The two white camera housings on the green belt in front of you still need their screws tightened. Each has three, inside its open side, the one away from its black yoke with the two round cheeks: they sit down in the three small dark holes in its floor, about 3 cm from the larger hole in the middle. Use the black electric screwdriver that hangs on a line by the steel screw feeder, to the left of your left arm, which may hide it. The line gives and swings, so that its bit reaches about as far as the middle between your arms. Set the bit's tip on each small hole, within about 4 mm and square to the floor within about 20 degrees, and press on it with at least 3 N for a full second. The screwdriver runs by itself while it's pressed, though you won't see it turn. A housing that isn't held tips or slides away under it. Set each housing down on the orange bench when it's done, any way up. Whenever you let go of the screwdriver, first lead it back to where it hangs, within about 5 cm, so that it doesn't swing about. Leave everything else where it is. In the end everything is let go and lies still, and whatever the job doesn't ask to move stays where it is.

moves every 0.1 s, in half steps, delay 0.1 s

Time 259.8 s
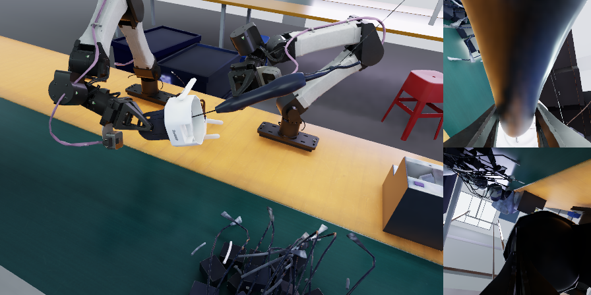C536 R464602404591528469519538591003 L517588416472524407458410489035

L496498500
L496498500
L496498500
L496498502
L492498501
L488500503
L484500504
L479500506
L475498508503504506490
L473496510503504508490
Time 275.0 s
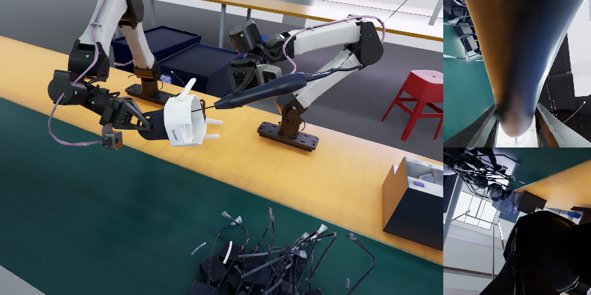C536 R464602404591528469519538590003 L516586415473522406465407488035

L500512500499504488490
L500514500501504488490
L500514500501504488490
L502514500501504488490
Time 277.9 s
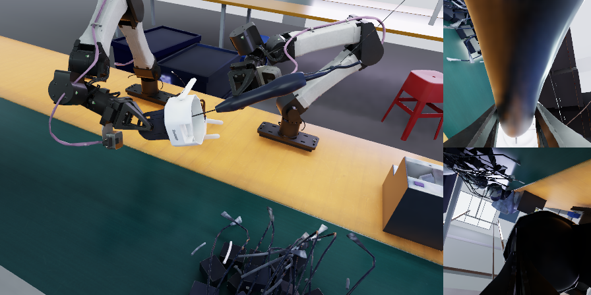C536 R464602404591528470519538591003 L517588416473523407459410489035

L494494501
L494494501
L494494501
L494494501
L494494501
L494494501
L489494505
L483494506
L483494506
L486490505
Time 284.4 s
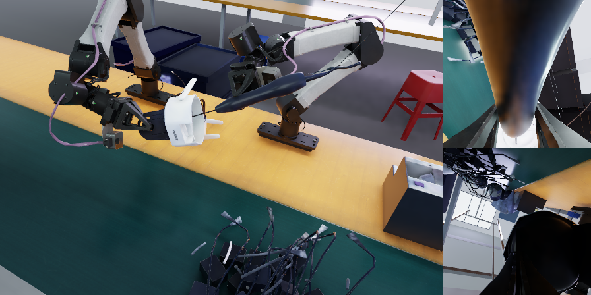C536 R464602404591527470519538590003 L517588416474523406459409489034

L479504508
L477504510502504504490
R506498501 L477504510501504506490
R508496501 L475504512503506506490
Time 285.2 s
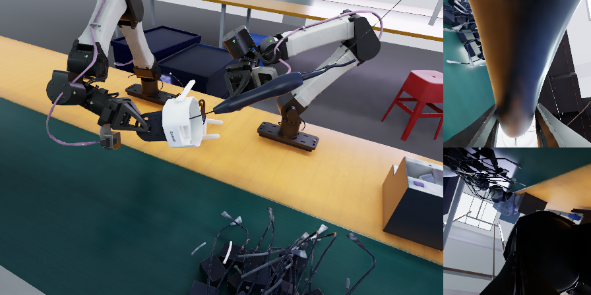C536 R463603404590529468519539590003 L516589416479520404459409490034

R508496503 L471504513507514509490
R508496503 L471504513509514509490
R508496503 L471504513509514507490
R508496503 L471504513509514509490
R508496503 L471504513509514507490
R508494503 L471504513509514507490
R508496503 L471504513509514509490
R508496503 L471504513509514507490
R508496503 L471504513509516507490
R508496503 L471504513509516507490
R506496503 L471504513509516507490
R506496503 L471504513509516507490
R506496503 L471504513509516507490
R506496503 L471506513509516507490
R506496503 L469506513509516507490
R506496503 L469506513509516507490
R506496503 L469506513509516507490
R506496503 L471504513509516507490
R506496503 L471504513509516507490
R506496503 L495494506510516505490
R506496503 L518486498510516503490
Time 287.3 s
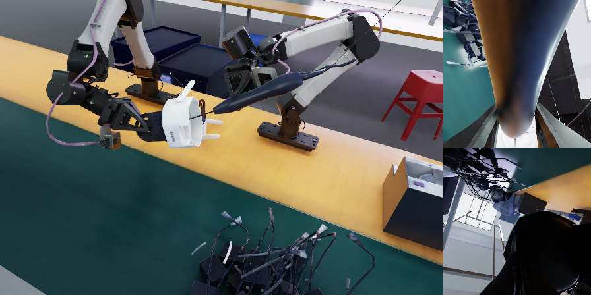C536 R463603404590529468520539590003 L516589416479519404460409491034

R506496503 L539480490510518499490
L556480485509516495490
R483502492498504504498 L536488479507514487490
R473506489497508506498 L513494473504510480490
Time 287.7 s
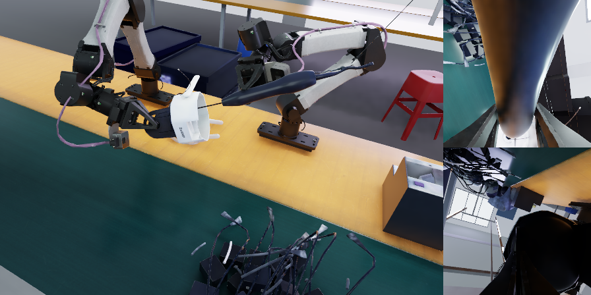C536 R468602405593526473516537592003 L522583414473520406467406489034

R475506490497506506498 L489492471504510482490
R477504490497506506498 L477484472503512484490
R483504490497504506498 L473476471501514488490
R493504491497504506498 L473470471501514490490
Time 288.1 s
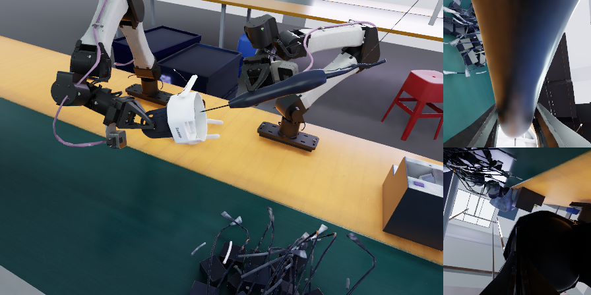C536 R466602405592526472518536592003 L525581409477523405465407487034

R499506494 L474482481501514490490
R498508496 L472492495501516488490
R500506496 L473502506501516488490
R502504498 L473508508501514488490
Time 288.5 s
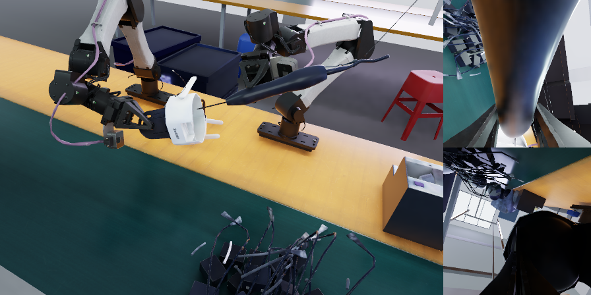C536 R465602405591527470518537591003 L523577404476523406465407486034

L471508507501514490490
L471508507501514490490
L475508508501512490490
L477508508501510490490
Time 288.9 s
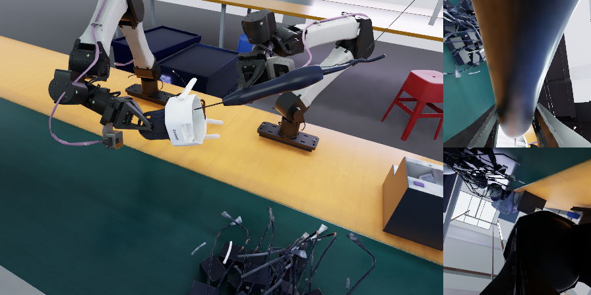C536 R465602404591528470518539590003 L520578404475523406464408487034

R500502502 L477508508501510490490
R500504504 L477508506501510492490
R500504504 L479508506501510492490
R502504504 L479508506501510492490
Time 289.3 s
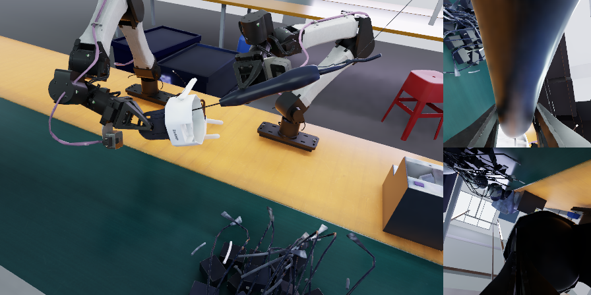C536 R465602404591528469518539590003 L519578405475523406463408488034

R502502502 L479508506503510492490
L477510506503510492490
L481508508503510492490
L483506508503510492490
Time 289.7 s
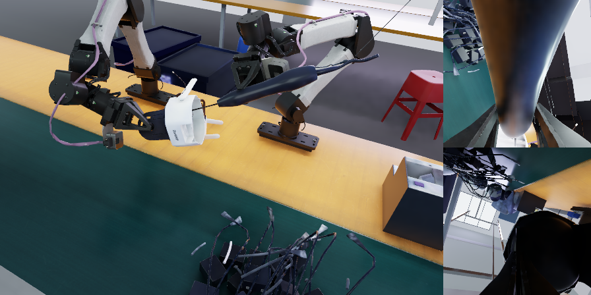C536 R465602404591528470519538591003 L518579405475523406463408488034

L485504507501510492490
L487504507501510492490
L487506507501510492490
L487506507503510492490
L489506505503508494490
L489506505503508494490
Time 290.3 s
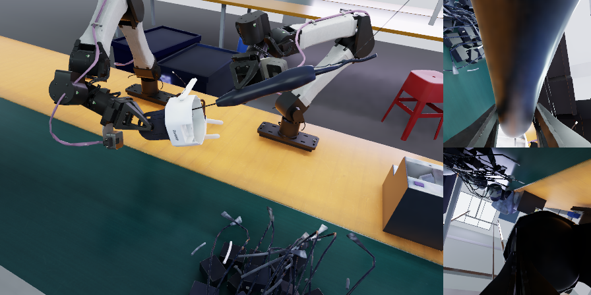C536 R465602404591528470519538591003 L517579405474523406462408488034

L491506505503508494490
L491506505503506494490
L494508503502506496490
L496508504
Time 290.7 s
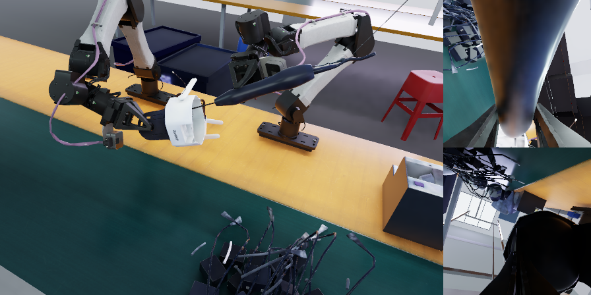C536 R465602404591528470519538591003 L516578405473523407461409489034

L500508502
L502508500
L502506500
L502506498
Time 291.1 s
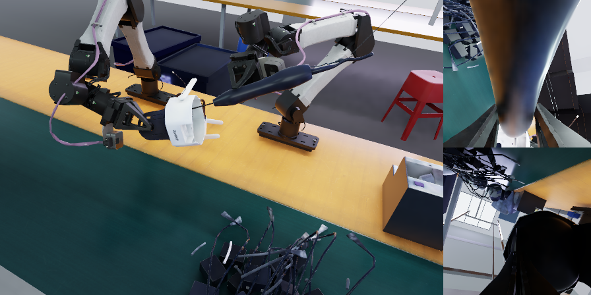C536 R465602404591528470519538591003 L515579406471524407460409489034

L504504498
L504504498
L504504498
L502504498
L502504498
L502504498
L504504498
L502504498
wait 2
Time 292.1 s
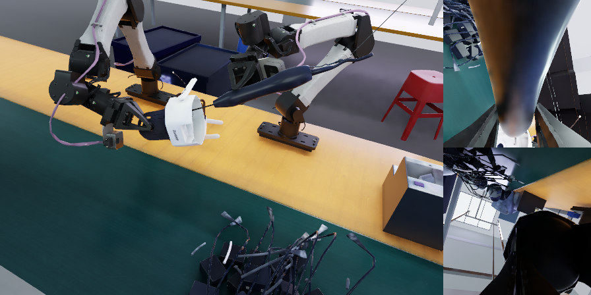C536 R465602404591528470519538591003 L515579405471525408459409488034

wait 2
L496500500
L492502499
L488502499
L486504499
L488500501
L492496501
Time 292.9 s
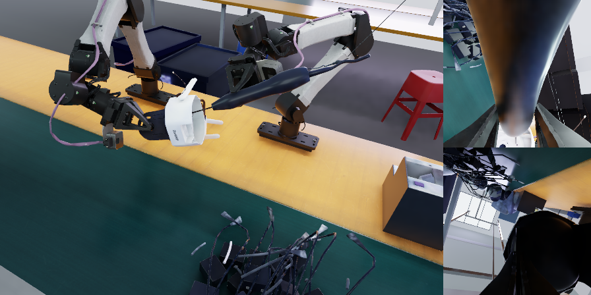C536 R465602404591528470519538591003 L514581405472526408458410488034

L494492501
L494492503
L496490504
L496490502
L496490502
L494492501
L494492501
L500490502
L504488502
L504488502
L502494502
L502494502
L502492502
L502492502
L502492502
L502492502
L502492502
L502494500
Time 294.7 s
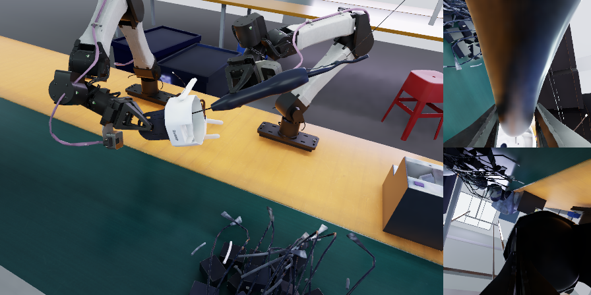C536 R464602404591528470519538591003 L514581405471526408458410488034

L502494498
L502494498
L502494498
L502496498
L502496498
L502496498
L502496498
L502496498
L502496498
L500496498
L500496498
L500496498
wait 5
L494496499
L490496499498498502490
L486496501
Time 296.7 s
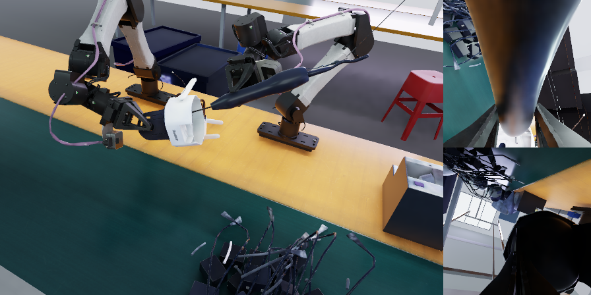C536 R464602404591528470519538591003 L514581405471525407459410488034

L486498503
L488498503
L488498503
L490498503
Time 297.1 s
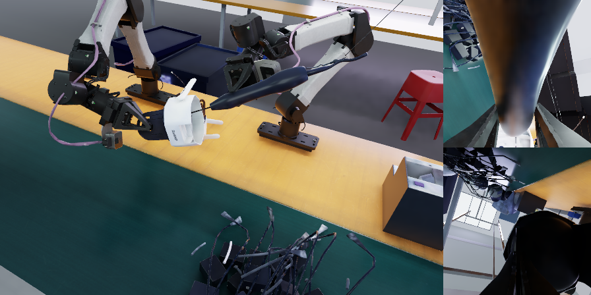C536 R464602404591528469519538591003 L514581405473524407459410489034

L490498503
L489498505
L489498505
L490498503
L490498503
L490498503
L491498507
L495498510
L495498510
L495498508
L495498508
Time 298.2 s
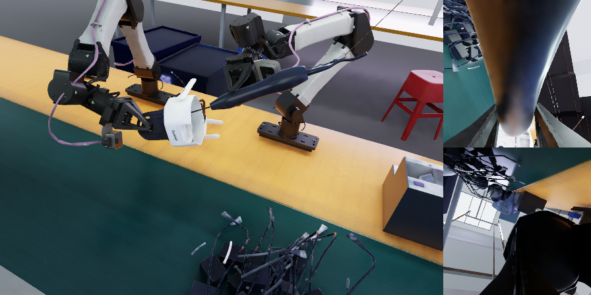C536 R464602404591528469519538591003 L514580405474523406459409489034

L495498508
L495498508
L495498508
L495498506
L493500505
L493500505
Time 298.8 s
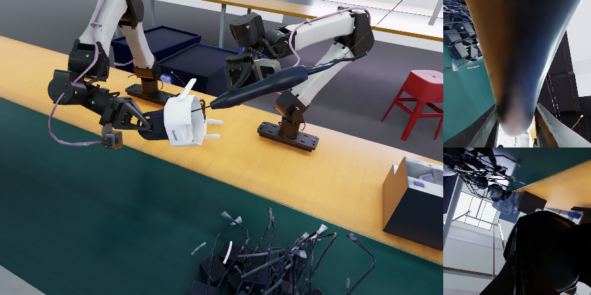C536 R464602404591528469519538591003 L514580406474523406459409489034

L496500504
L489502507502504502490
L485502511
L485502509
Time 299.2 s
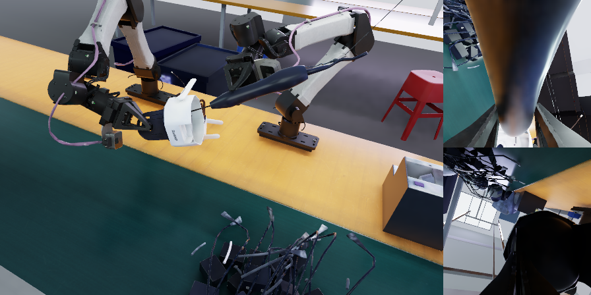C536 R464602404591528469519538591003 L514580406474523406459409489034

L481504510
L475506512502506504490
L475506510502506504490
L473504512501508506490
